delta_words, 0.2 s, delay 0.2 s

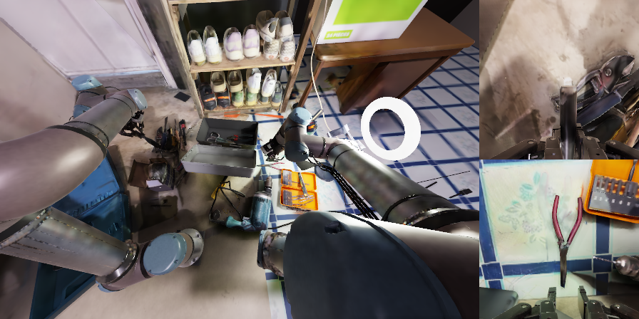R 139 656 361, -24 97 -1, 1 -1 -100, 28. L -584 599 488, 0 100 0, 53 0 85, 20. Camera 770, -2 88 47, 100 3 0

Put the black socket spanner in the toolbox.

R right 0 tipaway 0 open 1 L right 54 down 2 away 38 tipaway 3 ccw 4 tipleft 1 close 20
